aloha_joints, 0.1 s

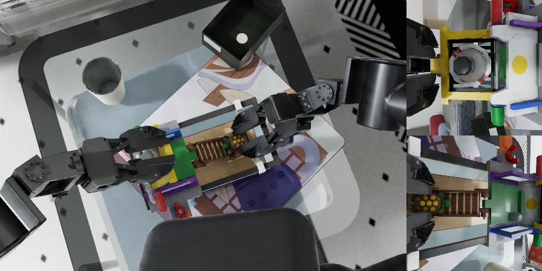R joints -39 -64 80 -103 -25 2 34, 313 -133 106, 1 70 -71, 100 0 1, 25. L joints 97 115 63 -120 -129 2 23, 313 25 265, -1 -87 -49, 100 0 -1, 22. Camera 130 16 1174, 20 -7 -98, -33 -94 0
[1.696, 2.013, 1.094, -2.089, -2.255, 0.035, 0.397, 0.26, -0.687, -1.120, 1.389, -1.793, -0.437, 0.042, 0.600, 0.31]

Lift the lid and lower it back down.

[1.696, 2.013, 1.094, -2.089, -2.255, 0.035, 0.397, 0.00, -0.655, -1.098, 1.382, -1.699, -0.464, -0.096, 0.618, 0.00]
